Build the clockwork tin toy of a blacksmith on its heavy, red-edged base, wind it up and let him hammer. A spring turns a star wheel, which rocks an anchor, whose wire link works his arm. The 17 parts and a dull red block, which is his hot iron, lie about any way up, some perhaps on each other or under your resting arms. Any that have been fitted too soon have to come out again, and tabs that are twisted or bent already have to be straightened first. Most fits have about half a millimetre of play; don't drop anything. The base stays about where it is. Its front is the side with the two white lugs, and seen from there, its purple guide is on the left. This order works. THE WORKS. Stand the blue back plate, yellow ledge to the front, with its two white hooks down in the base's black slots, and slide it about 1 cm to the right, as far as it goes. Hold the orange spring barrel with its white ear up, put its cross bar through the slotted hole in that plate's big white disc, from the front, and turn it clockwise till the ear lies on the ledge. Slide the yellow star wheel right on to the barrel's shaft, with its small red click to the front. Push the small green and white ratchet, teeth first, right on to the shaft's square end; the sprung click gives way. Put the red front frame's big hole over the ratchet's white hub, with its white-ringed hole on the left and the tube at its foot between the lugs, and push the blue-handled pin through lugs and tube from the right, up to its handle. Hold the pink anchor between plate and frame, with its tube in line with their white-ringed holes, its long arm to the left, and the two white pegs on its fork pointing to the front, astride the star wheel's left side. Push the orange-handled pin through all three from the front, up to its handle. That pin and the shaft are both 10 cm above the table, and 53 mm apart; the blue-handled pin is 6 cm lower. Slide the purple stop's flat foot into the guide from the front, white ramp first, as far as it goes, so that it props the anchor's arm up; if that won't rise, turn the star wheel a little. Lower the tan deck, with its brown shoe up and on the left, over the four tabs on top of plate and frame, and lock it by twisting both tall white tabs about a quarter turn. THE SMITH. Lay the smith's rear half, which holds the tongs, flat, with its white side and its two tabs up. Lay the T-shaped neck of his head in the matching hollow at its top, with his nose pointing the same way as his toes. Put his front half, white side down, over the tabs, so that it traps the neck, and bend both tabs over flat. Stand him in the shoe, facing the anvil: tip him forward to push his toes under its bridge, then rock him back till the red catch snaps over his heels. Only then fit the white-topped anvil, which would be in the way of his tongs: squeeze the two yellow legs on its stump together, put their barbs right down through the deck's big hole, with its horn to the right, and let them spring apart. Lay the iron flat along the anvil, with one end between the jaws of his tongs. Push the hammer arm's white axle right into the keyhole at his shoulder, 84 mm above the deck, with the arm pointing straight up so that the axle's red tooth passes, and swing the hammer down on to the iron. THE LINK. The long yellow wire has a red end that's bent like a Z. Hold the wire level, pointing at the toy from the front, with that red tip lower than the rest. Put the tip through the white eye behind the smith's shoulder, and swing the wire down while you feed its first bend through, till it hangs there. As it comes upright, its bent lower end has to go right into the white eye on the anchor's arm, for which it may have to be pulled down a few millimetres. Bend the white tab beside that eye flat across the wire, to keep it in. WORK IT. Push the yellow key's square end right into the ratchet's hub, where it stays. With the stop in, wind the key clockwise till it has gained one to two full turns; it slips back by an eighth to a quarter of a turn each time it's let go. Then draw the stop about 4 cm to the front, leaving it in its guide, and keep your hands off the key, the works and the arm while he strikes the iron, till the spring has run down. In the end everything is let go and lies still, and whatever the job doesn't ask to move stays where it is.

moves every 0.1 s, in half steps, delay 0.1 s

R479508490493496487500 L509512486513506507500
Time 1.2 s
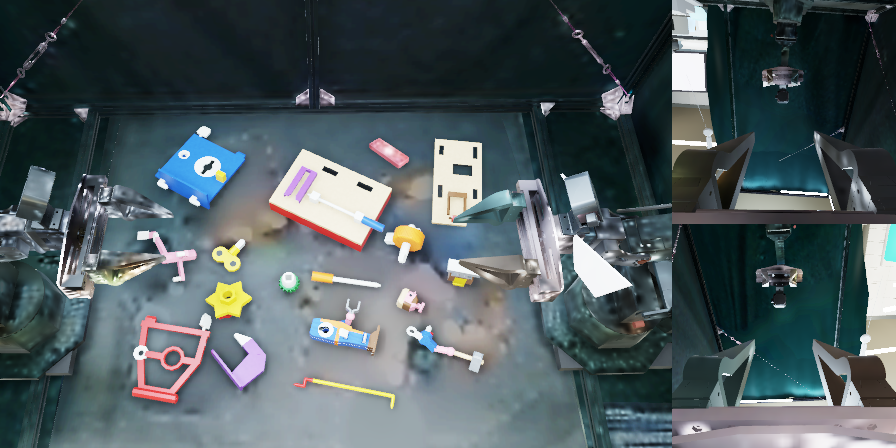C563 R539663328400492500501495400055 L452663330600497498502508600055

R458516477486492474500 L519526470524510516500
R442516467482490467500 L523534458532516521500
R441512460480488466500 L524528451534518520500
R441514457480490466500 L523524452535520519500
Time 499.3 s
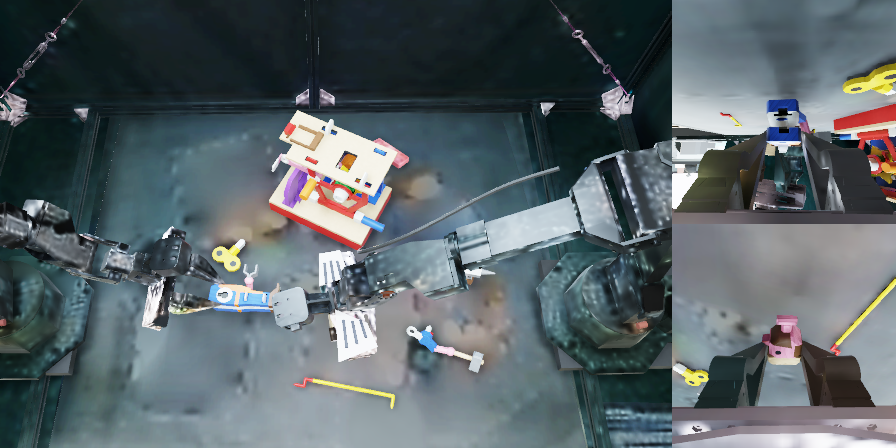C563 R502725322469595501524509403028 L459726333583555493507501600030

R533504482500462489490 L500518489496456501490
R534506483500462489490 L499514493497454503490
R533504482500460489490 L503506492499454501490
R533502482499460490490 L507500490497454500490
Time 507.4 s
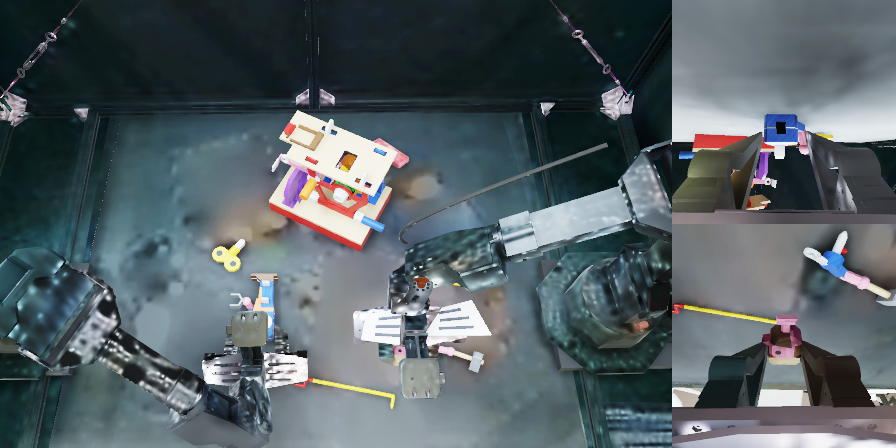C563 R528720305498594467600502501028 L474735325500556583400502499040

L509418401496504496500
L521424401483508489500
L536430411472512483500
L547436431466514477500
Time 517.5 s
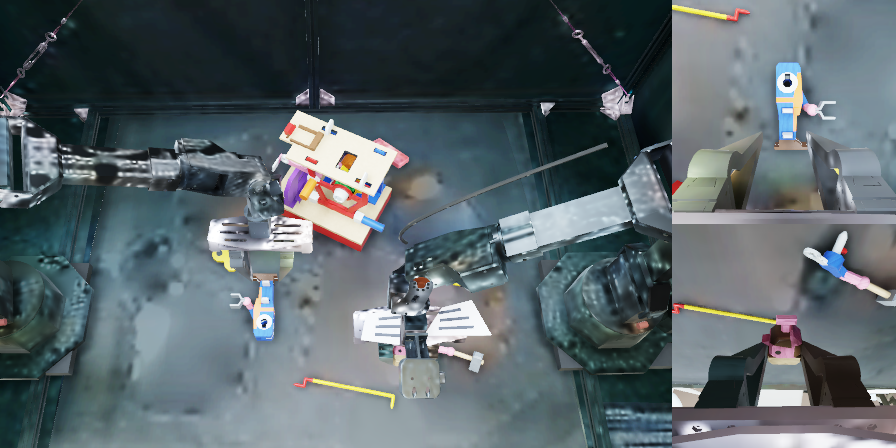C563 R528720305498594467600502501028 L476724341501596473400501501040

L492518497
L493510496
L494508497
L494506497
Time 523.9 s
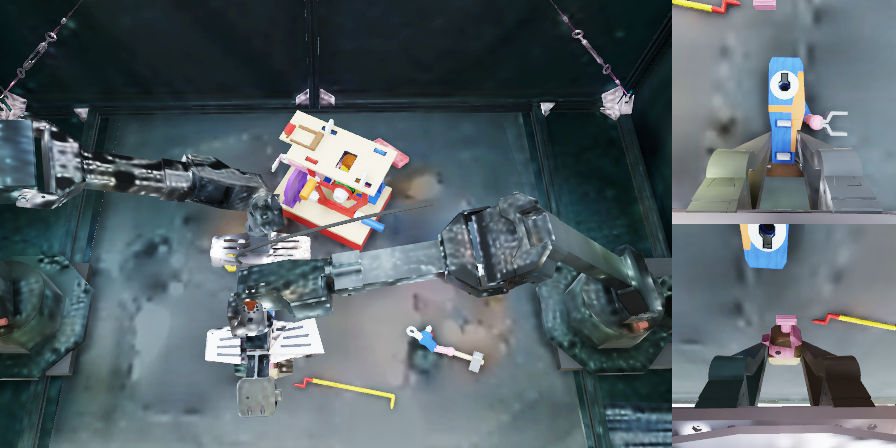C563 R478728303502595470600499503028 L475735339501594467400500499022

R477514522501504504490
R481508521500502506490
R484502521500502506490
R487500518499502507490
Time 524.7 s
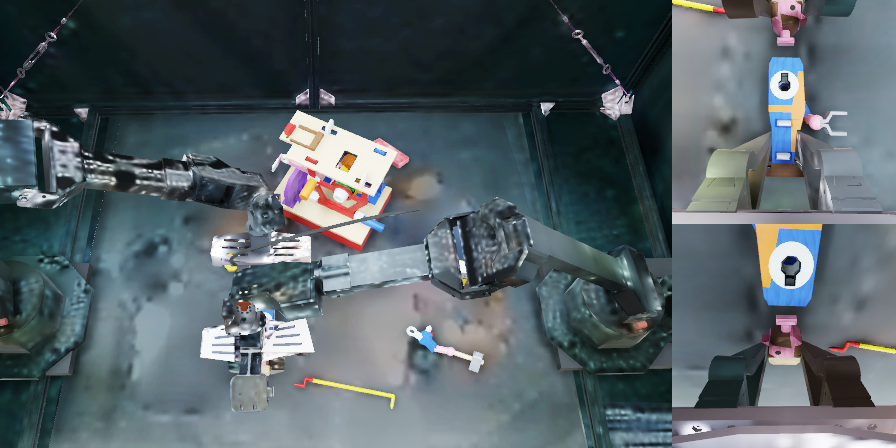C563 R474736306500596470600500503028 L475735339501594467400500499022

R497500517
R497494514
R497490511
R497490511
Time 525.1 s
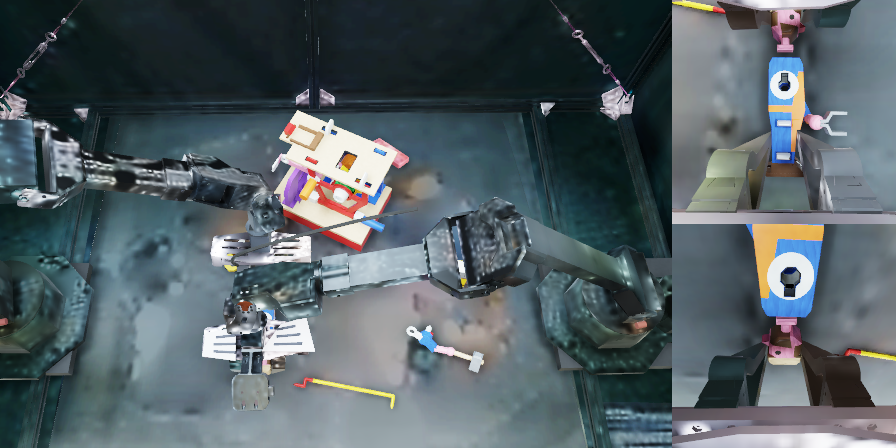C563 R475738307500596470600500502028 L475735339501594467400500499022

R496488510
R496488510
R496488510
R497490506
R499490501
R499490499
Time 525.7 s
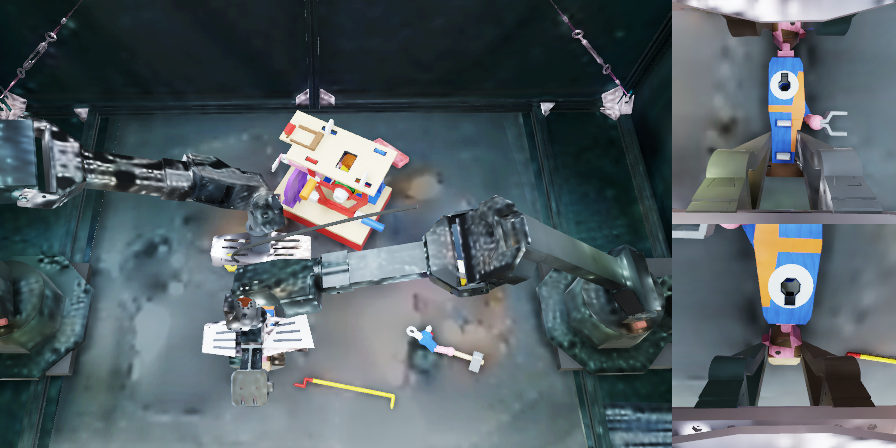C563 R474738308500596470600500502028 L475735339501594467400500499022

R499490499
R499490499
R499492499
R499494499
R499494499
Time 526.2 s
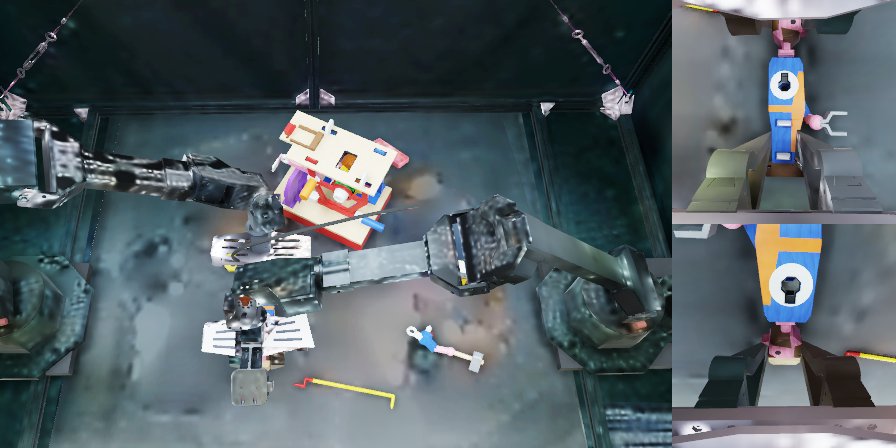C563 R474737308500596470600501502028 L475735339501594467400500499022

hold
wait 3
R500504503
R500506508
R498504513
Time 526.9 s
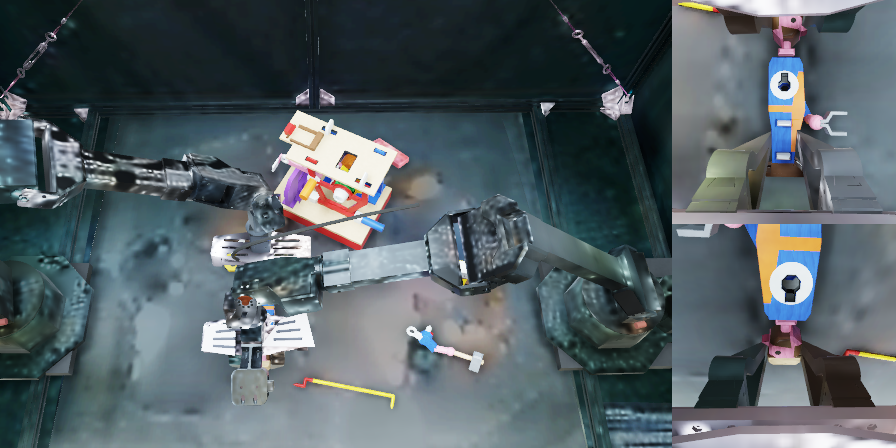C563 R474737308499596470600501502028 L475735339501594467400500499022

R500506517501502501490
R498504518
R498502518
R498498516
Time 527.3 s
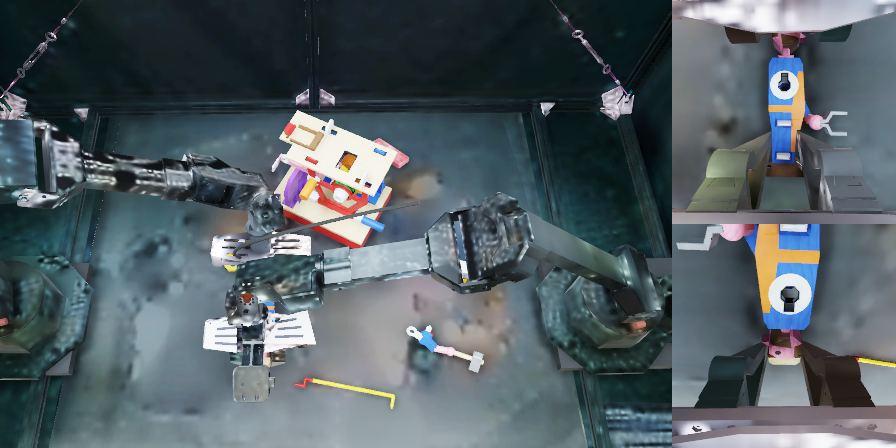C563 R474738309499596471600502502028 L475735339501594467400500499022

R500500517
R498500516
R498498516
R500500514
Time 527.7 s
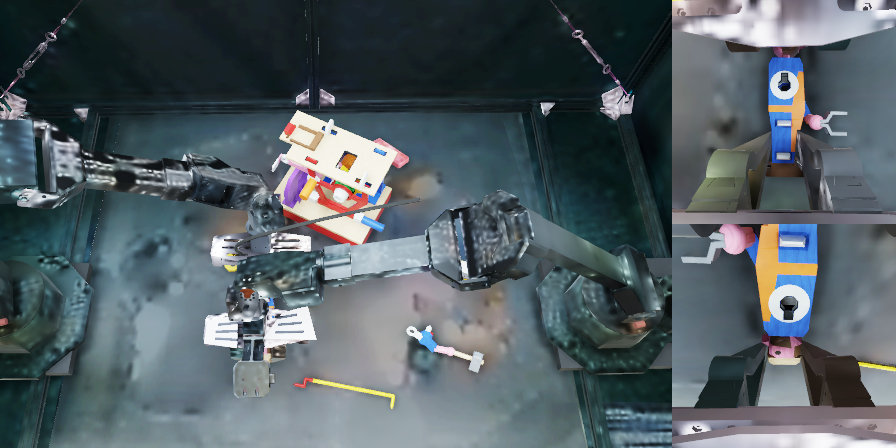C563 R474738311499596471600502502028 L475735339501594467400500499022

R500500517499500499490
R498500513
R499500510
R496500507
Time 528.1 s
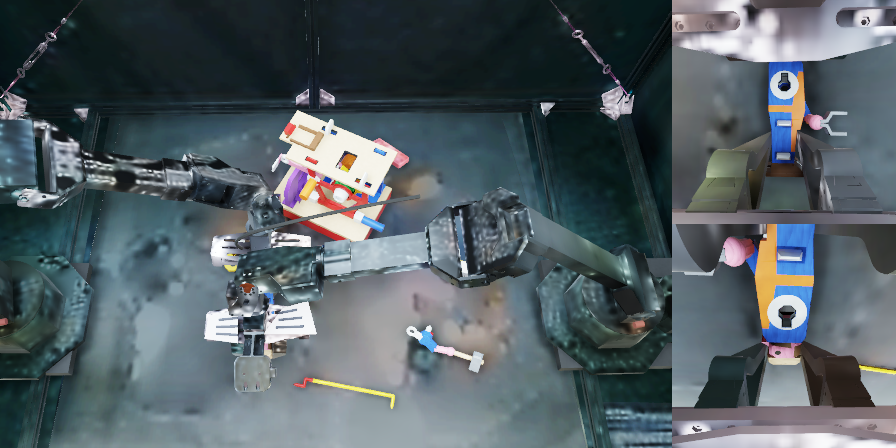C563 R475738312499595470600501502028 L475735339501594467400500499022

R494500506
R496500504
R496500504
R496502504
R499502504
R500506503
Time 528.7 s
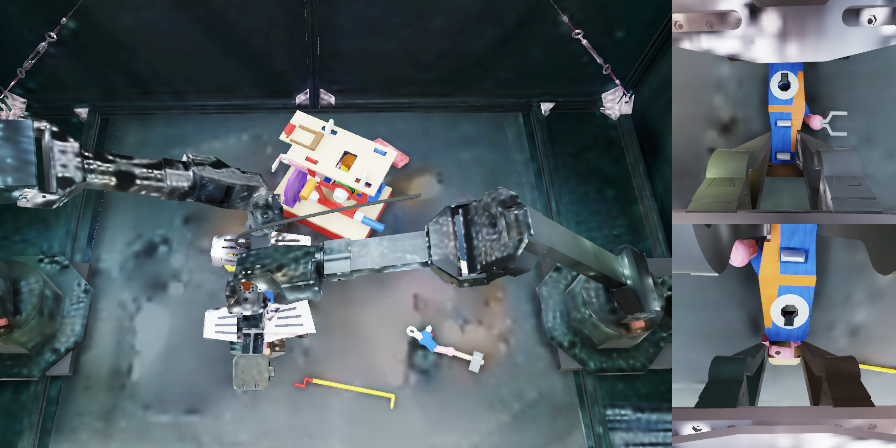C563 R474737313499595470600502502028 L475735339501594467400500499022

R500506503
R500506506
R500506503
R500504503
R500504503
R500504503
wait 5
R501502501497500500490
R501502501492500500490
R504502501492500500490
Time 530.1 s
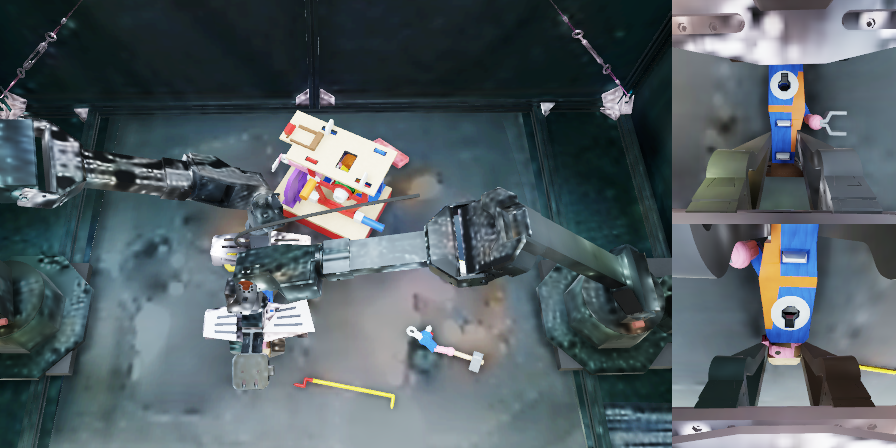C563 R474737313499595470600502502028 L475735339501594467400500499022

R507504501494500500490
R507506501500500500490
R504504501504500499490
R503508500509500497490
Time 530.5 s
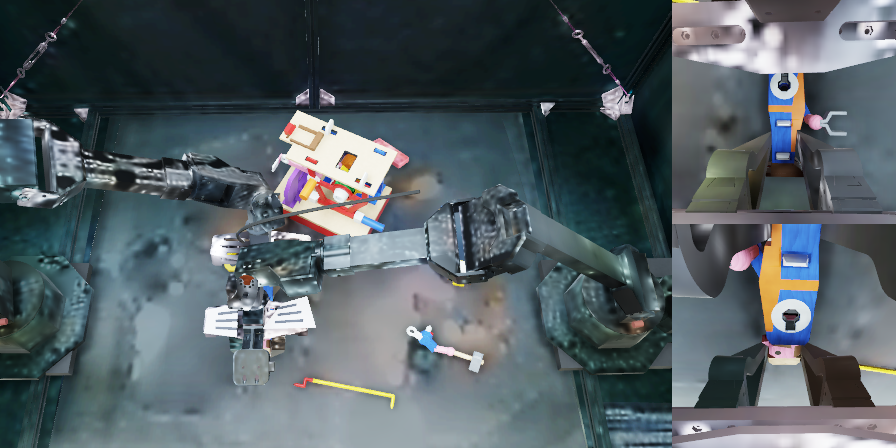C563 R474737313498594466600503502028 L475735339501594467400500499022

R501508501510500499490
R500508500510500499490
R500508497508500500490 L501500496
R500506497506500500490 L501500496
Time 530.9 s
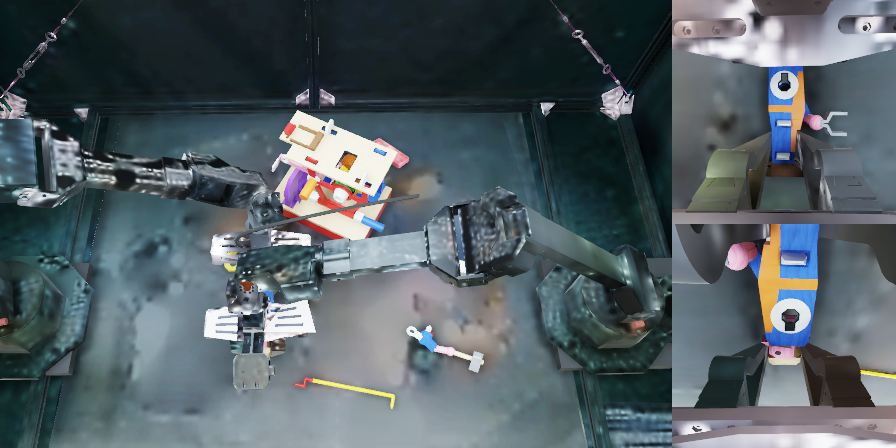C563 R474738313499596471600502501028 L475735340501594467400501499022

R501506496 L501500496
R501508496 L501500496
R501506496 L501500496
R501506496 L501500496
R501506496 L501500496
R503506494
R503506497
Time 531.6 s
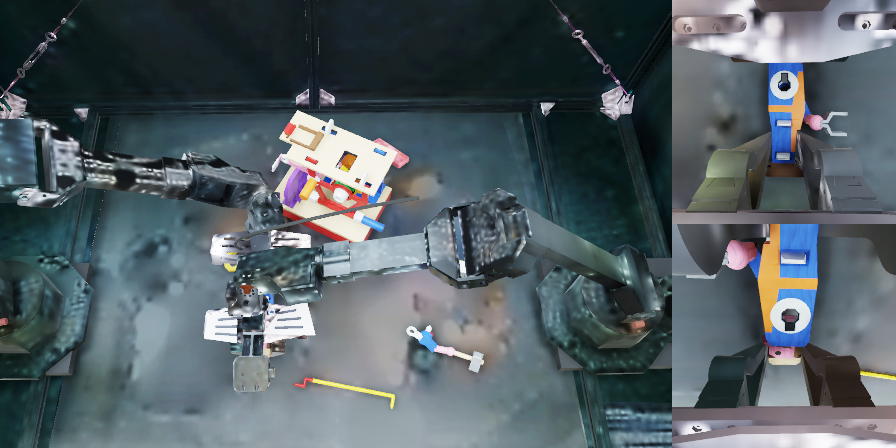C563 R474739313498596472600502501028 L475735339501594467400500499022

R504506496
R504506496
R503504497
R503504497
R503504497
R503504497
R503504497
R503504497 L500502497503500500490
R503504497 L500504497506500500490
R504504496 L500506497507500499490
R503504497 L500508497508500500490
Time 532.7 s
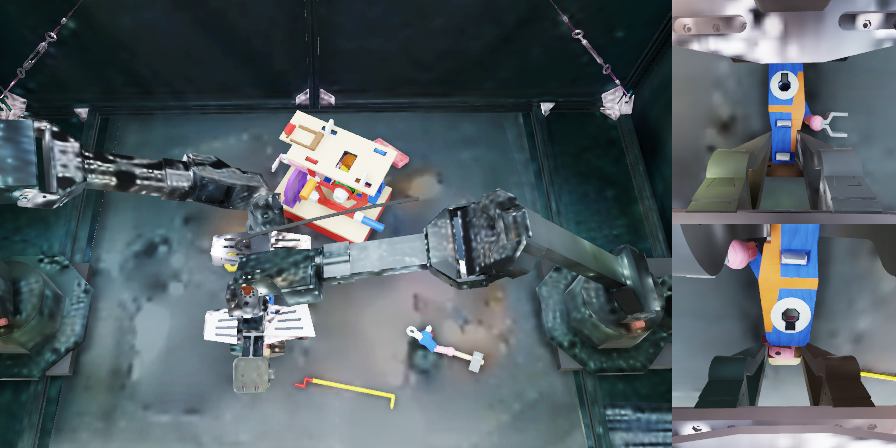C563 R474739313498596473600502501028 L475735339500595468400500500022

L497508497508498500490
R503502497 L499508499507498499490
L499508499506498500490
L497510500
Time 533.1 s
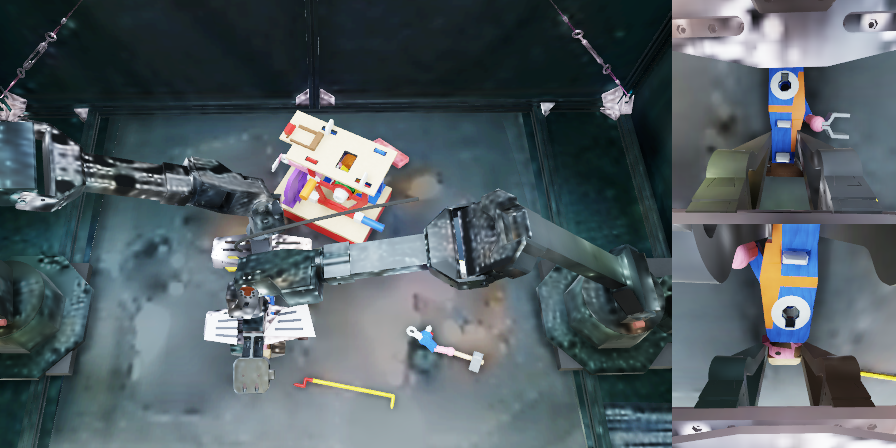C563 R474739313498596473600502501028 L475736339500596472400500500022

L497508500
L497508500
L497508500
L496508499
L496508499
L497508500
L497506500
L497506500
L496508499
L497508500
L497508500
L496508499
L496508499
L497506500
R500500500500500500514 L499504499
R500500500500500500508 L500500500500500500490
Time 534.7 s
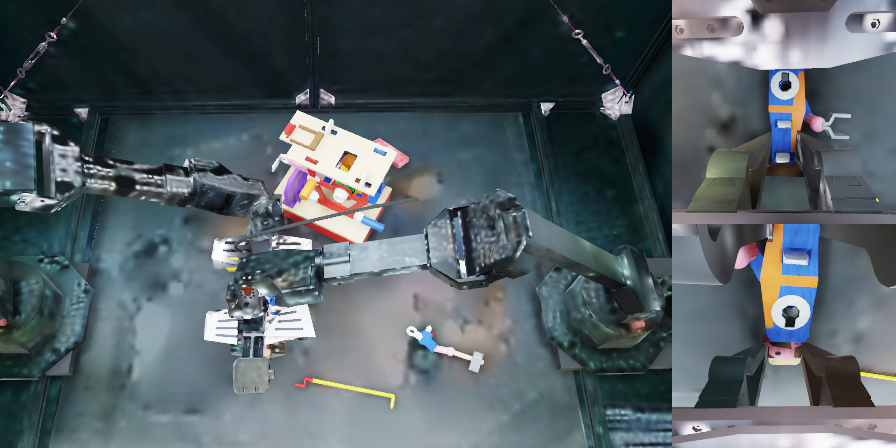C563 R474739313498596473600502501028 L476736339500596472400500500022

R500500500500500500506
L497500514
L496500521
L497500523
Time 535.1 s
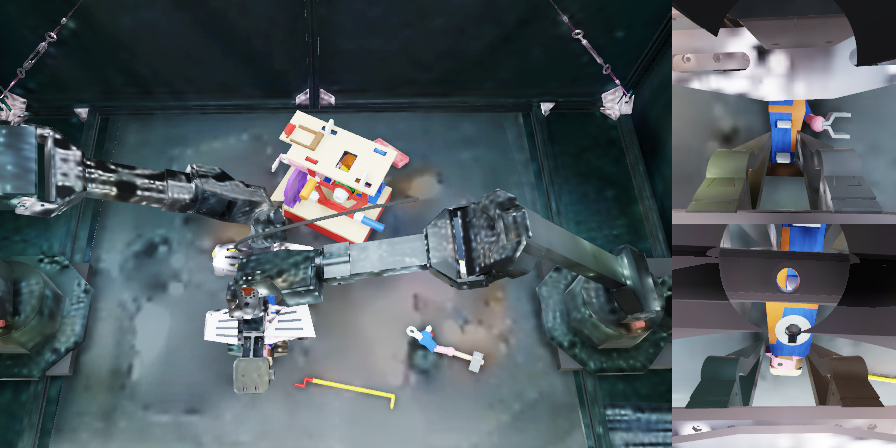C563 R474739313498596473600502501036 L476736336500596471400501501022

L497500523
L497500523
L497500520
L498500518
L498498513
L497500508
hold
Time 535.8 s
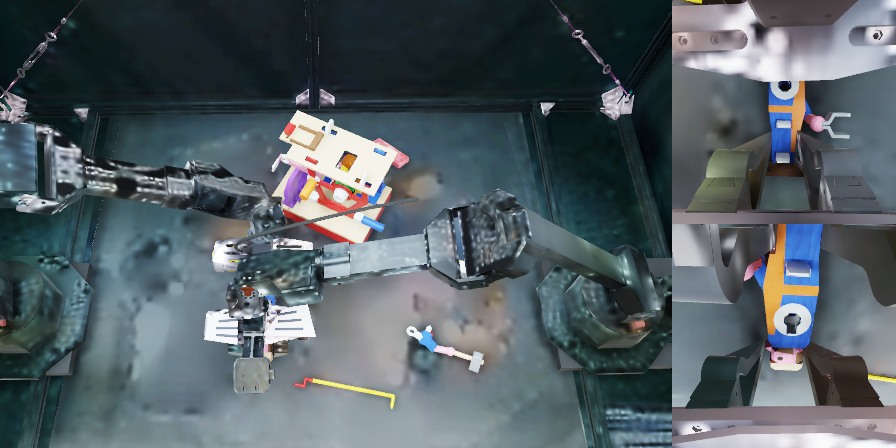C563 R474739313498596473600502501036 L476737338500596472400500500022

hold
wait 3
R500474506
R500450511
R507422501
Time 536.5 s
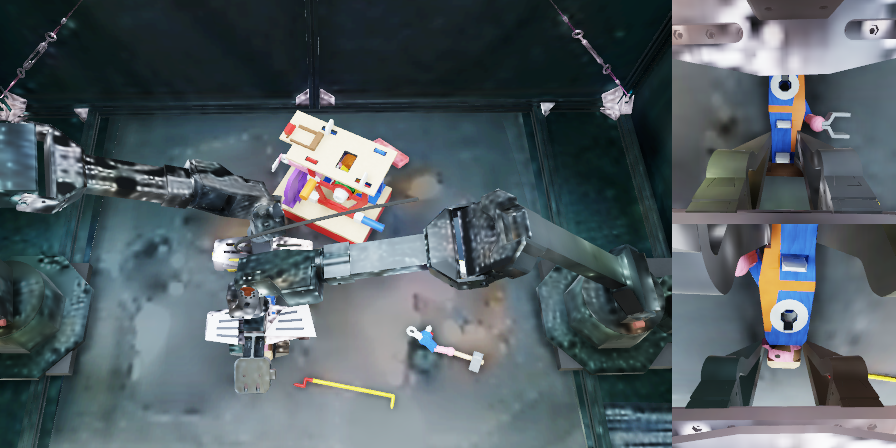C563 R475739313500596473600500502036 L476737339500596472400500500022

R510394493
R520382469501502507500
R534388449
R529426455
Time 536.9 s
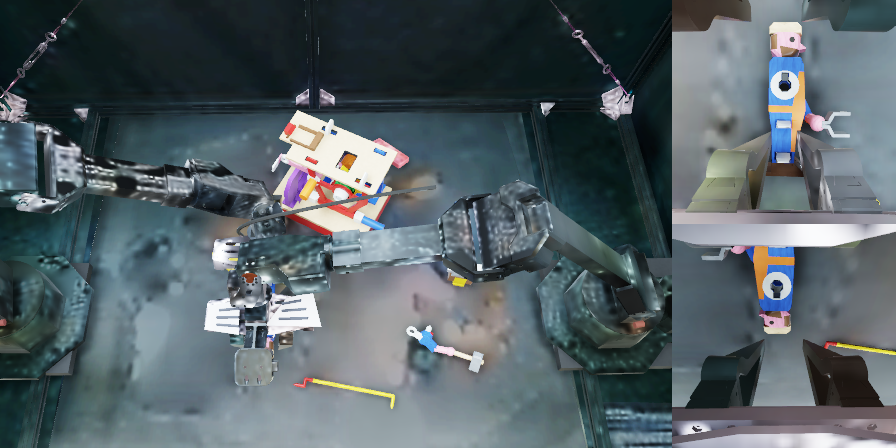C563 R478726312500596473600500500036 L476737339500596472400500500022

R516456468
R506478489
R501482499
R500482500
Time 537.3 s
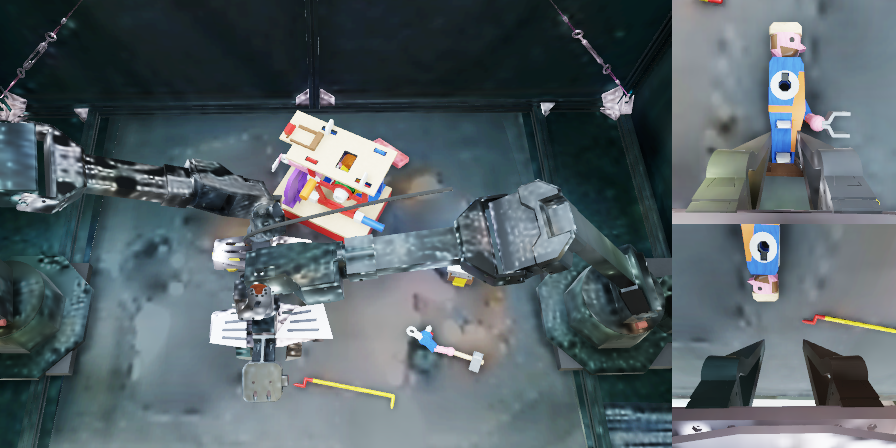C563 R480720307500596473600501502036 L476737339500596472400500500022

R500482500
R500486500
R500492500
R501496499
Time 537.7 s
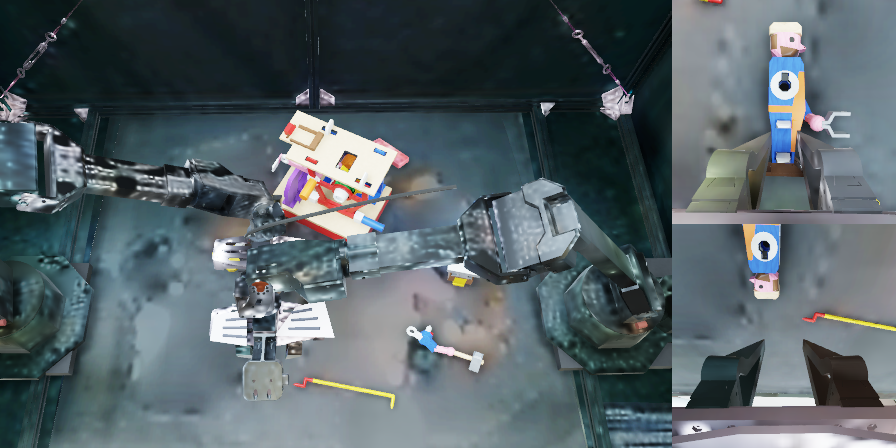C563 R480719307499596473600502501036 L476737339500596472400500500022

hold
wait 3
L500500500503502500490
L500500503
L500502500504500501490
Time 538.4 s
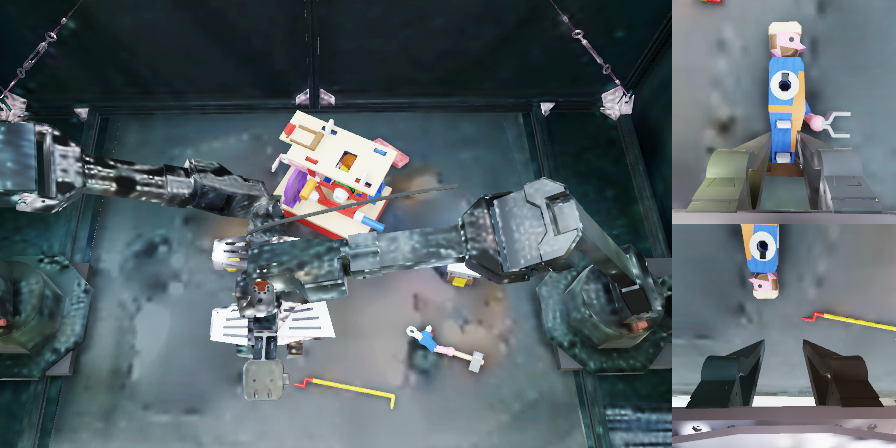C563 R481718307499596474600502501036 L475737339500596473400500500022

L503500500506496500490
L503500497506498500490
L501502499
L501502496503502500490
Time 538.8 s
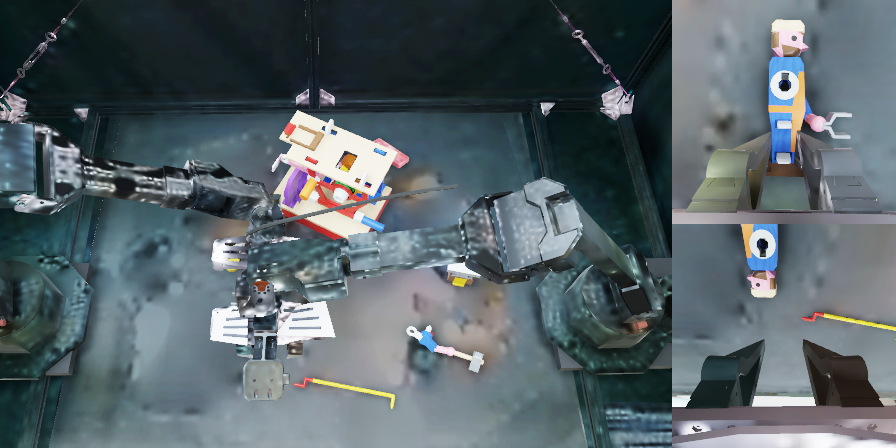C563 R481718307499596474600502501036 L475737339500597475400500499022

L501502496504500499490
L501504496
L501504496504500501490
L501502496
